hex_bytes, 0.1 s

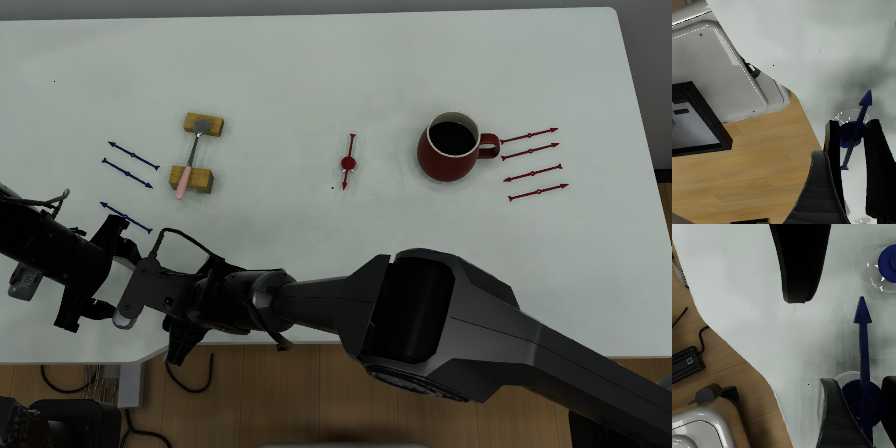R -215 819 180, -44 89 14, 32 1 95, 23. L -265 761 191, 42 90 -14, 32 0 95, 51. Camera 855, -1 94 35, 100 1 0

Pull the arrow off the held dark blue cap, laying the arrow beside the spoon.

8088007FD800800800E228008008008008008007B7
